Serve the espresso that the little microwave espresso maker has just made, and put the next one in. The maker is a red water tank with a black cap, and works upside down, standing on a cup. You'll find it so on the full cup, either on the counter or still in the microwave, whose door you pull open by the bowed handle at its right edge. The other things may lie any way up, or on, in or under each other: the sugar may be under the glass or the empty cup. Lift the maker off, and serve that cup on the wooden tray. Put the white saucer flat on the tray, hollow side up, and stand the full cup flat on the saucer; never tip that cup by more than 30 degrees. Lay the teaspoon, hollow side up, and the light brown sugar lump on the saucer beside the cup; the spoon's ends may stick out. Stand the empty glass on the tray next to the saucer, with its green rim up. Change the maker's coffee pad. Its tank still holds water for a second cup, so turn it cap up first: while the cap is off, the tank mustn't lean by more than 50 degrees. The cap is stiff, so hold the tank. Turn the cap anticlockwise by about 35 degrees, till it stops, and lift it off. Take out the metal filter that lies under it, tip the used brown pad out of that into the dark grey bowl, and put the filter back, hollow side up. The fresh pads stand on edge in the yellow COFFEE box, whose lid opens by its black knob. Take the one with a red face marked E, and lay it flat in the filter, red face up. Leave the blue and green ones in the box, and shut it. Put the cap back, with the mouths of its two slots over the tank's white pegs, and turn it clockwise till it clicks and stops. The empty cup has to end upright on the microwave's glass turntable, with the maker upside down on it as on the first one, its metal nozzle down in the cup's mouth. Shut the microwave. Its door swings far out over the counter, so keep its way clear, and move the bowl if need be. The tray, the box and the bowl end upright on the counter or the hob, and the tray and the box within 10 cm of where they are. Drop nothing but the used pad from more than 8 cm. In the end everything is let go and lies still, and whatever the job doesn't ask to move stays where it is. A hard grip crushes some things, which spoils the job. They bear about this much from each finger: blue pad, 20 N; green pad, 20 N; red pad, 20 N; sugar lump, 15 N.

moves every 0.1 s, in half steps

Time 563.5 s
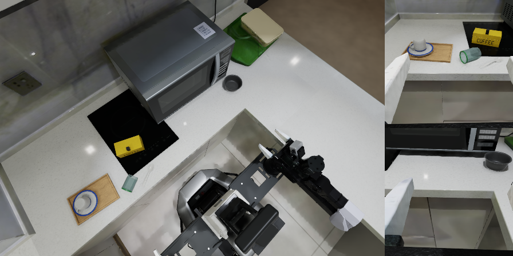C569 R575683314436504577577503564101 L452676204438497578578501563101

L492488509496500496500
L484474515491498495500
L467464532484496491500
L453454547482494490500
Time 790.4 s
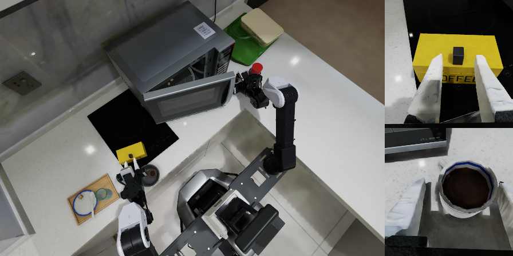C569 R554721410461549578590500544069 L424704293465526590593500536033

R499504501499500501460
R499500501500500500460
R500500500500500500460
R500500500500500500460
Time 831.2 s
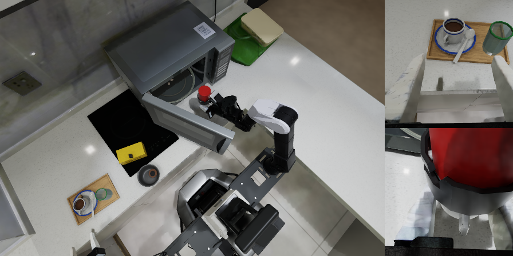C569 R507700365432539562567500574052 L393689217445538574580500560069

R433466494506492508490
R429470517506494508490
R447476520506496508490
R458486532504498504490
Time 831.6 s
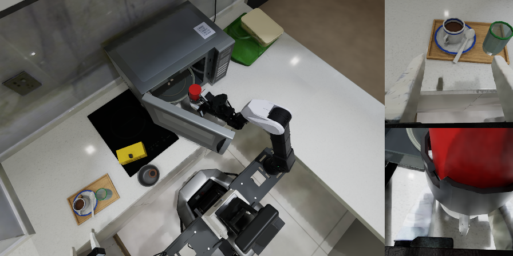C569 R496697367429537560564501577052 L393689217445538574580500560069

R456492549
R466486542505500507490
R469486547505500507490
R461488556
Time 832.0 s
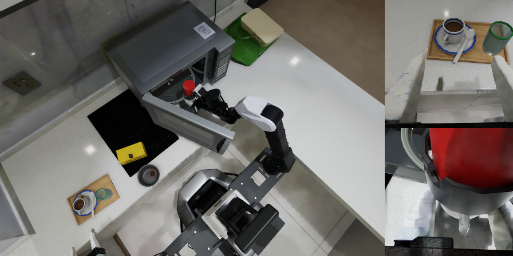C569 R489698374428537559563501577052 L393689217445538574580500560069

R470482546503502505490
R470490546
R461496553
R469490544504500504490
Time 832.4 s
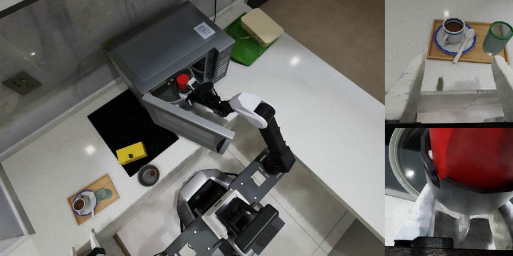C569 R482699382428537559564501577052 L393689217445538574580500560069

R474500541
R473504540
R470502543505500507490
R483496528504500504490
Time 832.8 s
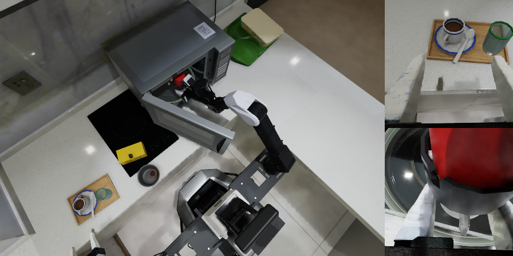C569 R478703388428537559564501577052 L393689217445538574580500560069

R487496523
R484490524503500505490
R485484526505500507490
R487486523504500504490
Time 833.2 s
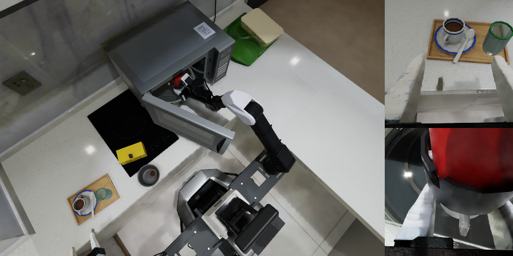C569 R475705391428537559564501577052 L393689217445538574580500560069

R490486520504500504490
R490484518505500507490
R491484519505500507490
R488482519504500504490
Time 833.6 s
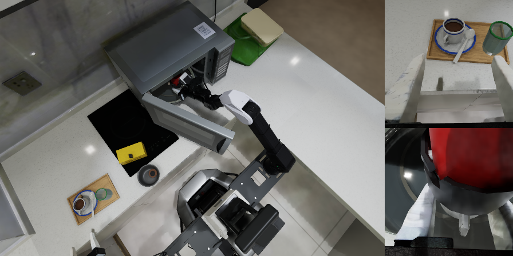C569 R473706394428537559564501577052 L393689217445538574580500560069

R494482516
R496482510
R501482508504500504490
R501482508
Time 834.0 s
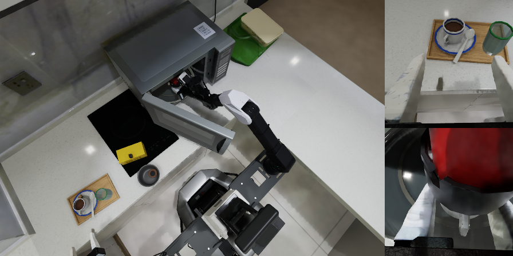C569 R473706394428537559564501577052 L393689217445538574580500560069

R502482507
R502482507
R500482506
R497484503
R499486501
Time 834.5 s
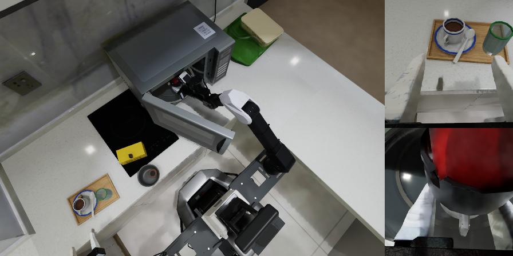C569 R473706395428536559564501577052 L393689217445538574580500560069

R497488500
R499490501
R500494500
hold
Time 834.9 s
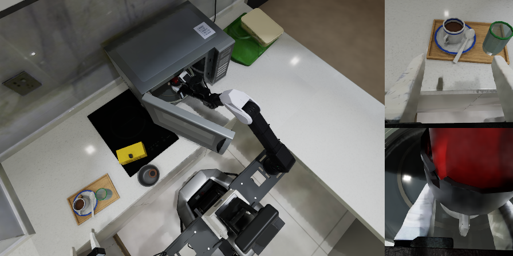C569 R473704395428535560564500577052 L393689217445538574580500560069

hold
hold
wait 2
R500508500
R500514500
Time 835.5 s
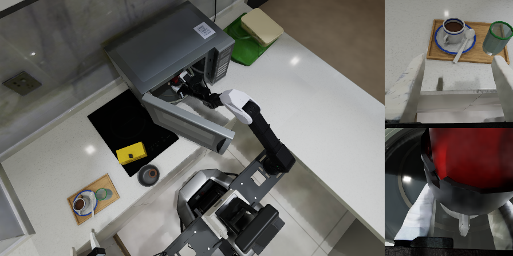C569 R473704395427534560564500577052 L393689217445538574580500560069

R500520500
R501528499
R501530499
R501530499
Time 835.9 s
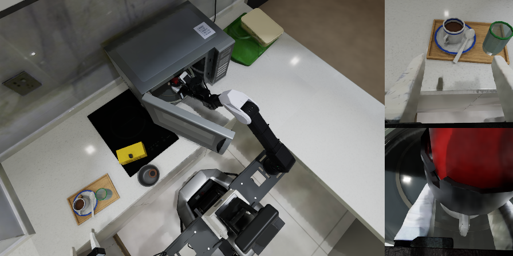C569 R473706395427533560564500577052 L393689217445538574580500560069

R501528499
R501530499
R503530497
R504530496496500496490
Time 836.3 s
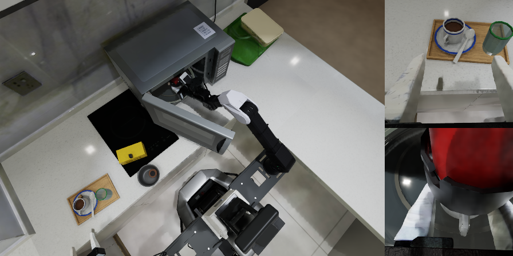C569 R472706396427531560564500577052 L393689217445538574580500560069

R504528496494500495490
R504528496494500495490
R504530496494500495490
R504530496494500495490
R503524497496500496490
R503518497
R503514497
R503514497
R503514497
R500500500500500500490
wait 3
R500500500500500500522
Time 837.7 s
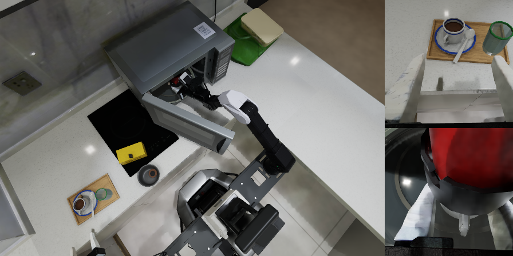C569 R472706396427531560564500577054 L393689217445538574580500560069

R500500500500500500522
R500500500500500500518
R497488503
R497486503
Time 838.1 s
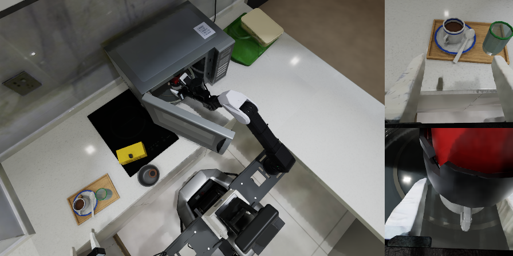C569 R473708395427533560563501577073 L393689217445538574580500560069

R499488501
R499492501
R499494501
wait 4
R516494488
R531488474
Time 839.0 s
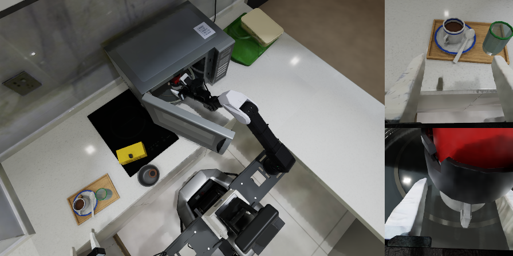C569 R474708394427533560563501577073 L393689217445538574580500560069

R549482460
R555468455
R557464454
R557462454500500500500
